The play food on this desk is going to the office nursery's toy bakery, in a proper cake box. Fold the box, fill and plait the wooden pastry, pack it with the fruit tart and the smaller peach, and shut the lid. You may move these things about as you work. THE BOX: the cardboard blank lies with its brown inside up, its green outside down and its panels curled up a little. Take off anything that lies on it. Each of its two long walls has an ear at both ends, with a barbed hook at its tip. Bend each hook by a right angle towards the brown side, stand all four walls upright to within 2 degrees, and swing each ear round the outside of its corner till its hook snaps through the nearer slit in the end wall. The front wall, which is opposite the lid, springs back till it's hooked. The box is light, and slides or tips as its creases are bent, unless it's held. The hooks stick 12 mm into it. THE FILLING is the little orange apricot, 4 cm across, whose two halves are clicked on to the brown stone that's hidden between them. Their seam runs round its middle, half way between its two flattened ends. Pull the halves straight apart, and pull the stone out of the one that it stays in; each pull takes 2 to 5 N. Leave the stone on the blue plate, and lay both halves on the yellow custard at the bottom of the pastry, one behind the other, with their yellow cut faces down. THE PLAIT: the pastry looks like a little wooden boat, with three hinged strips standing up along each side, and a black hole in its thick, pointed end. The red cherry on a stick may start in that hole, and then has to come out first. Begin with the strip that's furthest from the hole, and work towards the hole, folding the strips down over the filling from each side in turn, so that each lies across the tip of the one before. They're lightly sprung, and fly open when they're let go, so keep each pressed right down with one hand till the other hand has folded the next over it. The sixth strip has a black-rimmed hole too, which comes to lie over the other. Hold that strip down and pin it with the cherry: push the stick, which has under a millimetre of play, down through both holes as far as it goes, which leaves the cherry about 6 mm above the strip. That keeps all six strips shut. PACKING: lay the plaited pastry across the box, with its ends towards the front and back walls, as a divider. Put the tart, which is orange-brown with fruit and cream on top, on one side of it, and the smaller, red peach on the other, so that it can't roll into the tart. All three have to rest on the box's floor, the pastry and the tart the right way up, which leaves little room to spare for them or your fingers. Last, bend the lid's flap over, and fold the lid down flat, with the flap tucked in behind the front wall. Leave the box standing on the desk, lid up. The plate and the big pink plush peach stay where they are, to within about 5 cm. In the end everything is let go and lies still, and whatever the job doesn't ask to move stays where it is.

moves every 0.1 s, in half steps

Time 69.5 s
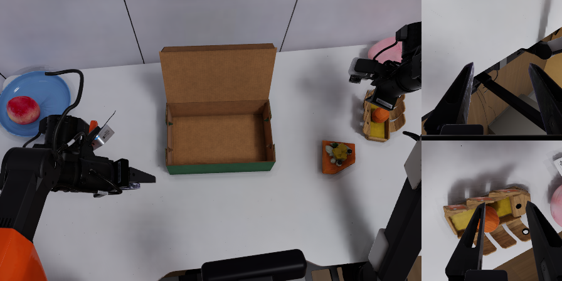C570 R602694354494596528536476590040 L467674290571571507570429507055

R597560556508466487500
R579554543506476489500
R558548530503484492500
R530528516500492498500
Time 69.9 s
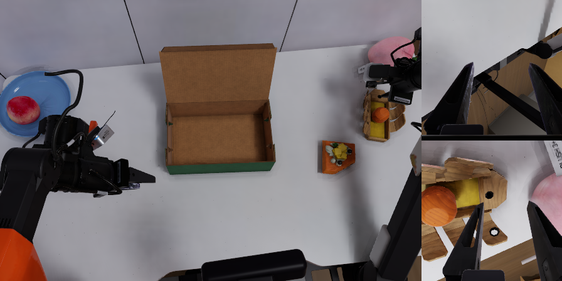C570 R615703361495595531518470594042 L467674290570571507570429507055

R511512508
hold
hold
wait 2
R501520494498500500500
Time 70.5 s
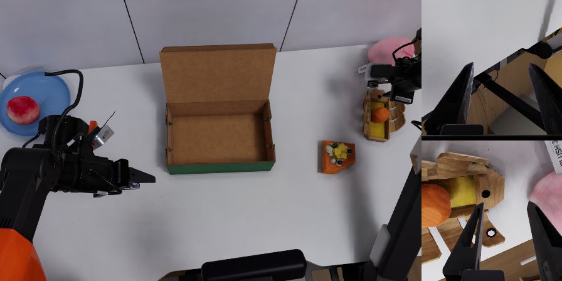C570 R616704362495595531518470594042 L467674290570571507570429507055

R501542490494502501500
R500546488490502503500
R501534494492500501500
R502530500494500501500
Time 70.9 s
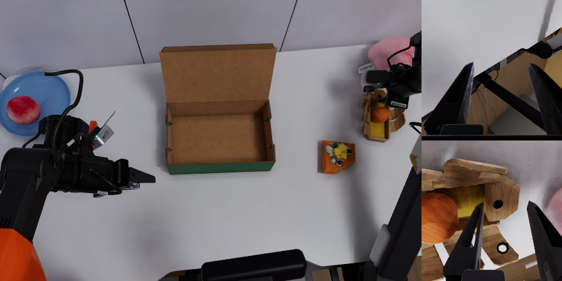C570 R616711361494596526518475595042 L467674290570571507570429507055

R502530500494500501500
R501522496494500501500
R499512490494500501500
R497506475490500501500
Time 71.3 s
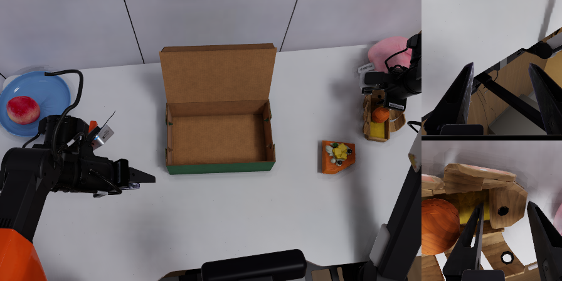C570 R616713360494597524518478596042 L467674290570571507570429507055

R495506463486500502500
R491506450481500503500
R490508444479502503500
R492510456483502504500
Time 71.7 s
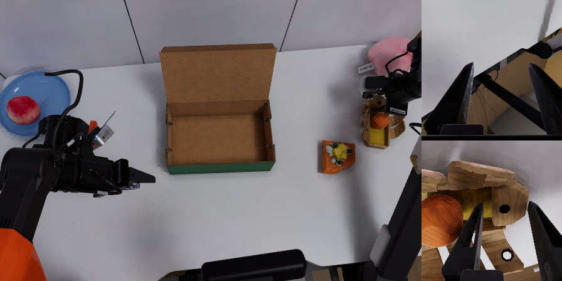C570 R614713354492598518519484597043 L467674290570571507570429507055

R494512459481500503500
R493514461481500503500
R494514459481500503500
R495516465484500502500
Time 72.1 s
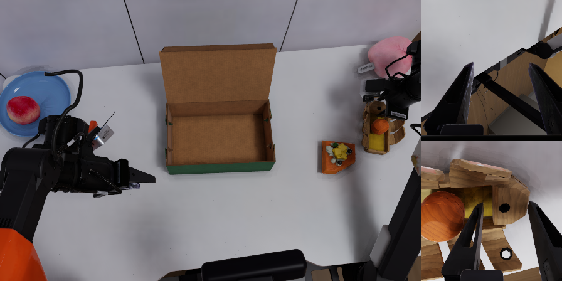C570 R614712350491599513519489598043 L467674290570571507570429507055

R495516465484500502500
R495516465484500502500
R493516463484500502500
R493518463483500504500
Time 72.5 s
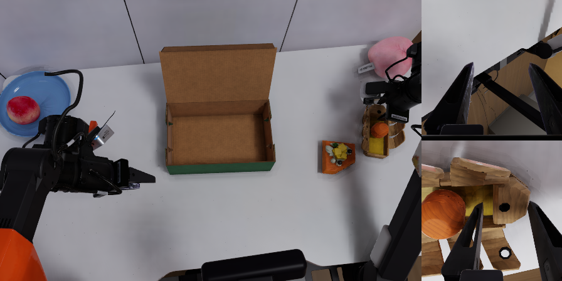C570 R613712348491599510519492598043 L467674290570571507570429507055

R493518465483500504500
R494518469486500502500
R496518473486502502500
R497518477486500502500
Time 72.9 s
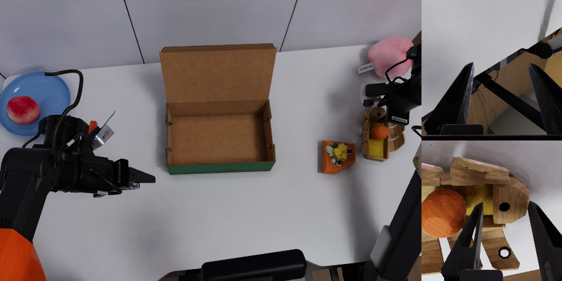C570 R613712346491599508519494598043 L467674290570571507570429507055

R497518479488500502500
R499520482490500503500
R499520482490500503500
R498518484490500501500
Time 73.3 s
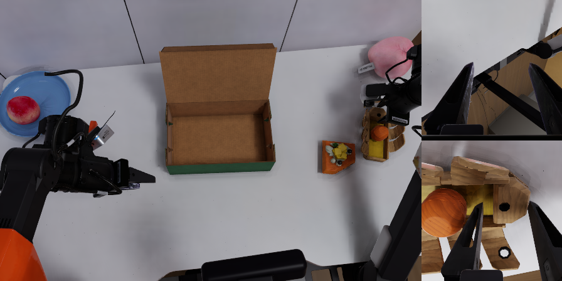C570 R613712346490599508519494598043 L467674290570571507570429507055

R498518484488502500500
R498518484488500500500
R498518484490500501500
R498518484490500501500
R498518484490500501500
